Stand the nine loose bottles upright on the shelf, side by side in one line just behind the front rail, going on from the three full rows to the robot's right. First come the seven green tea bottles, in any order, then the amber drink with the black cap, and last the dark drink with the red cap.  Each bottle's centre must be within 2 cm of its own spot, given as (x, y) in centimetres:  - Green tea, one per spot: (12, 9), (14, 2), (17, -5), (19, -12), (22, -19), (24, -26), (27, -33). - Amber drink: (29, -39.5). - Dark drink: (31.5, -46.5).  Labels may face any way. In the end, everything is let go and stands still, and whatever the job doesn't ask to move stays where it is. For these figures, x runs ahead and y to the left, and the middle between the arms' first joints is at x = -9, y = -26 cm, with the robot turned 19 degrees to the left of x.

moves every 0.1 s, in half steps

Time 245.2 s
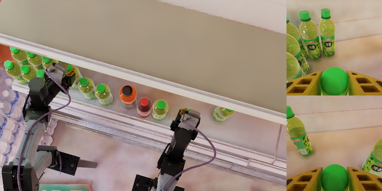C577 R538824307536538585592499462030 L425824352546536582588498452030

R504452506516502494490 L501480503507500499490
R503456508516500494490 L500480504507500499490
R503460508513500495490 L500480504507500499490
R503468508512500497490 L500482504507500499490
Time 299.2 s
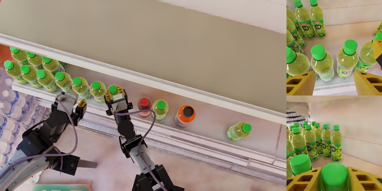C577 R465822328467500594594500533030 L434812319531552579593500463050

R505532489495500497490
R505530489494500495490
R507530490494500495490
R505530489494500495490
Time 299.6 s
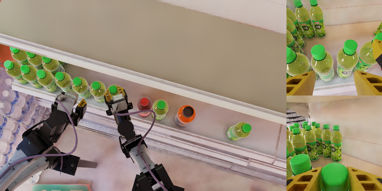C577 R465822328467499594594500533030 L434812319531552579593500463050

R505530489493500497490
R504528491493500497490
R503518495
R501508498
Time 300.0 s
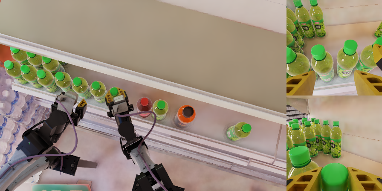C577 R465825327467502594594499533030 L434812319531552579593500463050

R500506500
R500506500
R500506500
R500506500
R500506500
R500506500
R500506500
R500504500
R500506500
R500506500
R500506500498500499521
R500504500498500499521
R500506500498500499519
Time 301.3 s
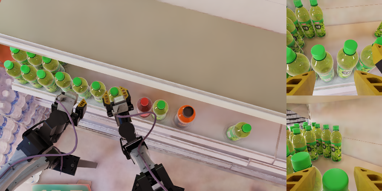C577 R465822327467497594594500533049 L434812319531552579593500463050

R500524500492500494500
R500532500488500492500
R500532500488500492500
R512546479481504489500
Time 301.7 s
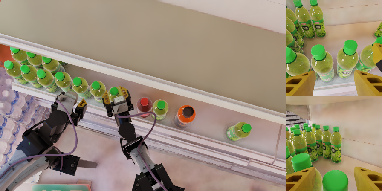C577 R465822326467497594594500533050 L434812319531552579593500463050

R524556458474506486500
R537548434464514483500
R546542424458522481500
R555532429454528481500
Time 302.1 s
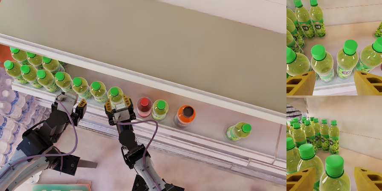C577 R469820317471507596596499529050 L434812319531552579593500463050

R565542435448534478500
R583544444444540478500
R596534445447544482500
R608524453449548487500
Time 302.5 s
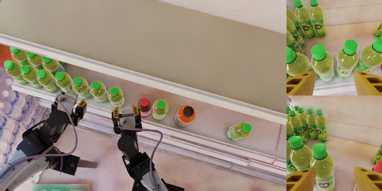C577 R478817308487524596599500513050 L434812319531552579593500463050

R610520458449552492500
R597510481458548496500
R588500501468546498500
R560512504477532498500
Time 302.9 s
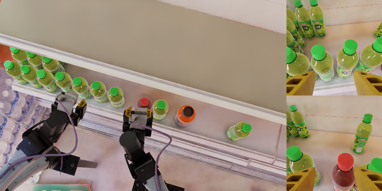C577 R489812306505537593600502494050 L434812319531552579593500463050

R536520499484518497500
R520528494486510496500
R516520494491508496500
R514516498493506497500
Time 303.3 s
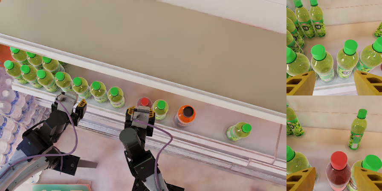C577 R492813307510542590599501488050 L434812319531552579593500463050

R514514498495506497500
R512512499495506497500
R506508501
R502506501
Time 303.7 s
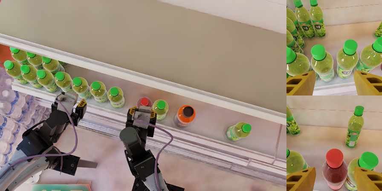C577 R493815307513544589599499486050 L434812319531552579593500463050

hold
R500496500
R499494502
R499494502
R499494502
R499496502
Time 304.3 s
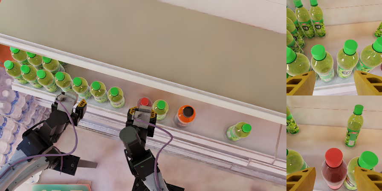C577 R493815307514544589599499485050 L434812319531552579593500463050

hold
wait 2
R496500518504496502500
R492502536507494503500
R493514552507494503500
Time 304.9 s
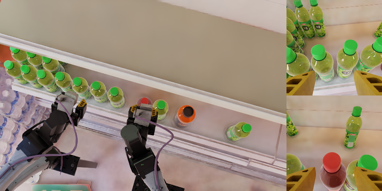C577 R495815310515543589599500484050 L434812319531552579593500463050

R492528556505492503500
R495538544500494500500
R496544531496494498500
R494530517498494499500
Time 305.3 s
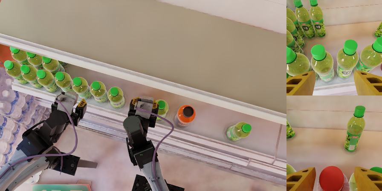C577 R496819316516544589598500483050 L434812319531552579593500463050

R492522507498494499500
R490516502500492500500
R491516500498494499500
R492516498498494499500
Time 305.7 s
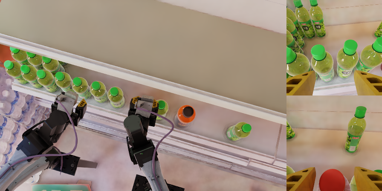C577 R496819317515543589599500483050 L434812319531552579593500463050

R492518498498494499500
R494516499
R494510499
R496502500500498500460
